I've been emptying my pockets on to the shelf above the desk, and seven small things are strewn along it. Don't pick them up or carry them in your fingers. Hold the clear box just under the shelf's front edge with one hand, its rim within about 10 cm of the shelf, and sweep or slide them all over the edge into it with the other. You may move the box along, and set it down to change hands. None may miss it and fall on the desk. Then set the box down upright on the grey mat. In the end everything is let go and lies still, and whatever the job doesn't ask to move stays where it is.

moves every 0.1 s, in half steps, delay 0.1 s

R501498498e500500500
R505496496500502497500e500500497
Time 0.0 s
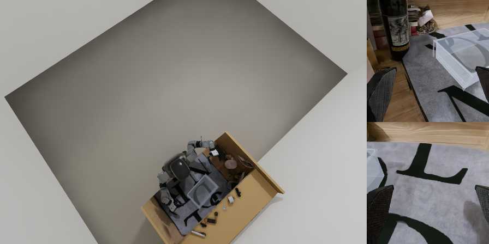C576 R494905150576530442438504421083e452898221 L570884248525527407404494472082e519892292

R511490496498504496500e500500497
R520482493498506493500e499500494
R526476492499506492500e497500490
R532472494500506490500e498498486
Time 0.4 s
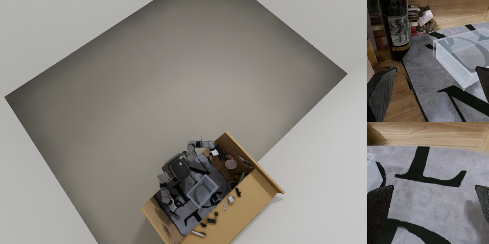C576 R496904149574528439436505424083e452898221 L570884248525527407404494472082e519892292

R537472498501508488500e498498486
R542474501503508490500e498498486
R545476507504508491500e499498484
R546480512508506493500e500498483
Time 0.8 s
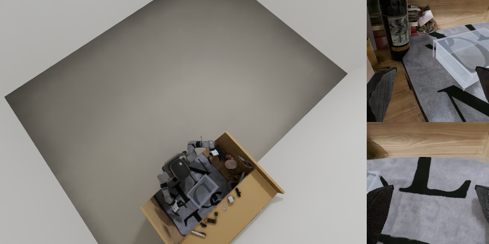C576 R502900149572525435432509427083e452897219 L570884248525527407404494472082e519892292

R547484521510506497500e499498484
R545490527510504500500e498498483
R543498535512502504500e498498483
R540504543512500507500e498496483
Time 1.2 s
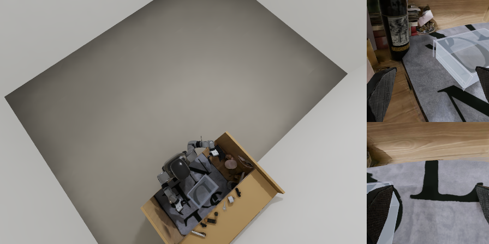C576 R509898151569528433429514431083e451897216 L570884248525527407404494472082e519892292

R537506548513498510500e498496483
R531510551510498513500e499496484
R526512552508496516500e499496484
R520514553507494518500e500496487
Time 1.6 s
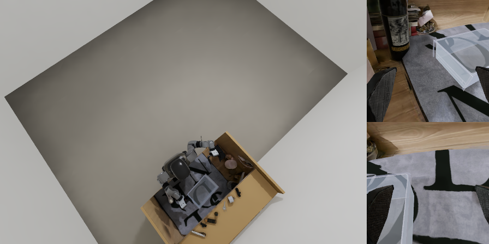C576 R514899158567535435428514432083e451897214 L570884248525527407404494472082e519892292

R516514552506494519500e500496487
R509514547503494520500e500496487
R506512545501492518500e498496489
R503510540498494516500e499498492
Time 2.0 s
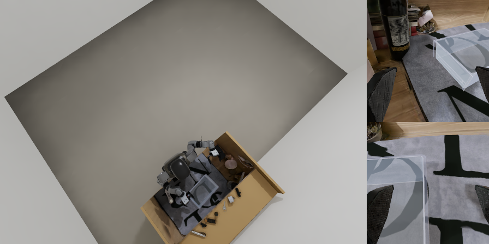C576 R517902167565545438428508431083e451896211 L570884248525527407404494472082e519892292

R500506530498494513500e499498492
R500504523497496510500e500498493
R499502514498496509500e502498494
R500500507e501500496
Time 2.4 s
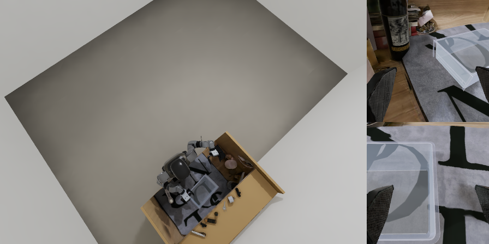C576 R517903173562550440430501429083e451896210 L570884248525527407404494472082e519892292

hold
hold
R500496497
R500496497
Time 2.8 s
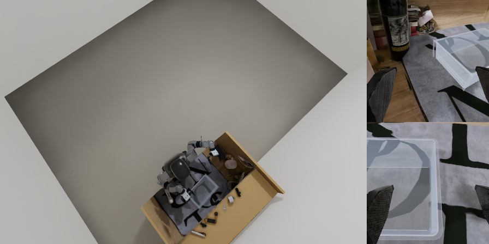C576 R517904174562551441431500428083e451896210 L570884248525527407404494472082e519892292

R498498496
hold
hold
hold
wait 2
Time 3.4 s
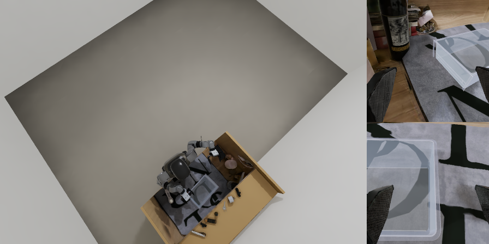C576 R516903173562551440431500428083e451896210 L570884248525527407404494472082e519892292

hold
hold
R505514496500500497484
R509528492500500497484
R511548486500502500465 L500492490
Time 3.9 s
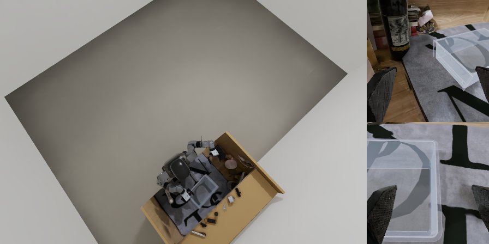C576 R517904173563551441431501428072e450896210 L570884248525527407404494472082e519891292

R515558484499502502473 L499482482498502499500e507486518
R514558485499502502469 L499464462500506497500e526482519
R511552486499502502482 L493448442495512496500
R504530491499502502466 L494434425494514498492
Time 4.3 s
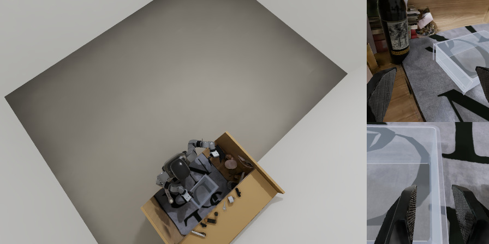C576 R519913171562551441430501428030e449895210 L571880245525527407404495473082e522890293

R501514496499502502474 L493430420494514498492
R497510500500500503488 L493428417497514498492
R498510503 L493432417497512500500
R498512503 L494436418499512502494
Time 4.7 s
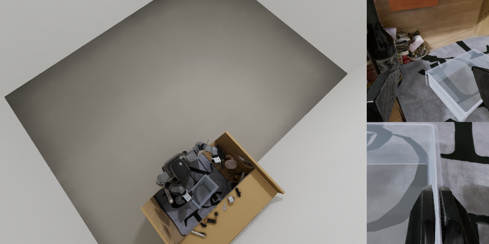C576 R520915169562550439430501429004e449895210 L570868232518521404402499481074e536888289

R498510503 L494440418500512503495e588446436
R501496498500500503497 L493442417502512504494e573432453
R503482492497500500497 L484444415505514504500
R508448479495500496497 L476442412506514505494
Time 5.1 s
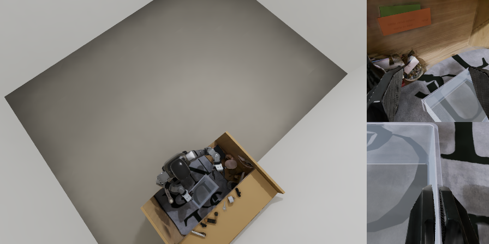C576 R520915169562550439430501429004e449895210 L570854217514519403401501486067e553879277

R514416468491500488497 L473446409508510506500
R521388458489500484497 L470450410512508507495
R521382458489498484497 L467454407515508506500e523404472
R518380456491496488497 L469454409516506505495e515398476
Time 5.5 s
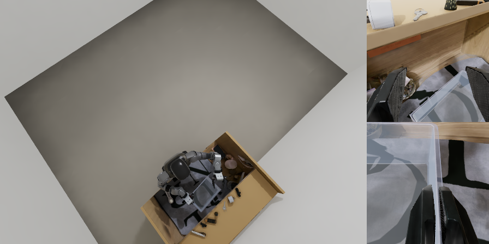C576 R522903164564545438431499428004e453894205 L566842201508520402400502493061e562865266

R520380457492494487497 L473450407512502507500
R517382458494494488497 L471452403511502508495
R515386456496496489497 L478460403515500506500
R515396456497496490497 L489468409512500504500
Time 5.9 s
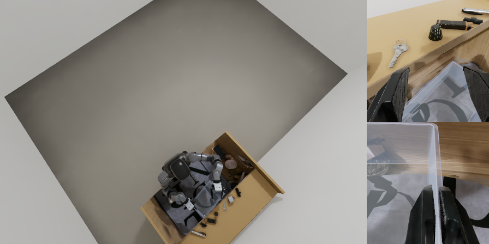C576 R527878156570534437433499425004e464887192 L558830183502528404400502498055e563847256

R515406461499494492497e514428438 L504486415513496502500
R510430467499496494497e493438450 L514498438506494502500
R510448477502496494497 L518500456500494500500
R514472495505496494497 L512492477
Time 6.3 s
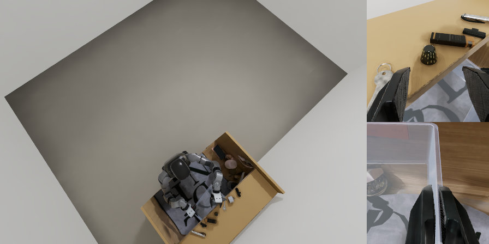C576 R529863149572530437435497424004e468877182 L557830170501535406400499498054e560839244

R506482495 L503484490e498488503
R502490497 L500480497e498486506
R502488497 L494478501
R502488497 L493478500494502501500
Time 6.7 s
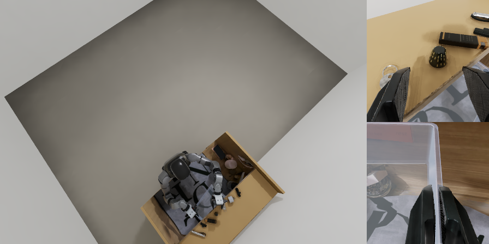C576 R530862149573530439436499423004e469875181 L560831167504536407400500496054e559839244

R502488497 L494476501494502501500
R502488497 L494476501494500501500
R502488497 L494476501493502500500
R502488497 L493476502493502500500
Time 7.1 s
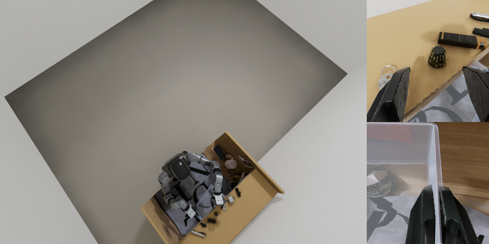C576 R530862148573530439436499423004e469875181 L560831167503536407400500496054e559839244

R502490497 L492476501493502500500
R502490497 L494476501493500500500
R502490497 L494478501493500500500
R500490497 L494478501493502500500
